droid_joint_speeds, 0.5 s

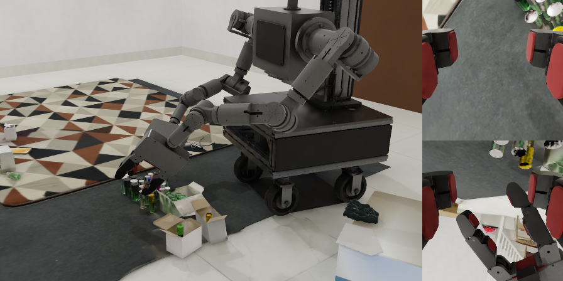R joints 110 -82 53 71 49 -27 -49, 591 -100 140, 60 64 -49, -78 60 -18, 106. L joints -127 -96 147 -53 -39 37 73, 653 -29 151, 39 -59 -71, -76 24 -61, 106. Camera 941 1679 947, -32 -88 -34, -94 34 0

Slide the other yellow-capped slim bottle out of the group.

[-0.02, -0.05, 0.04, 0.02, -0.16, -0.05, 0.13, 0.00, 0.02, -0.02, 0.02, -0.05, 0.07, 0.02, 0.21, 0.00]
